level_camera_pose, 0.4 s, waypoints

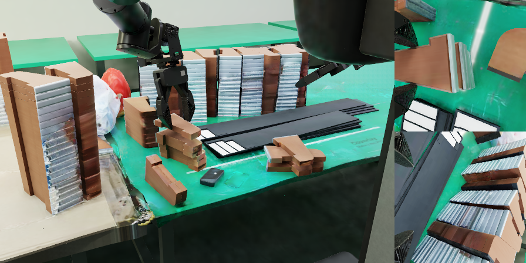R 333 355 1196, -65 60 47, 59 0 81, 92. L -55 411 992, 15 97 -19, 77 0 64, 56. Camera 524, 0 40 92, 100 1 0
R583589549435560547559500581092 L486603498515597481577500564056

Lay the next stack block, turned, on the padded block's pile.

R583589549436560547559500581092 L524604496522597488547500588040
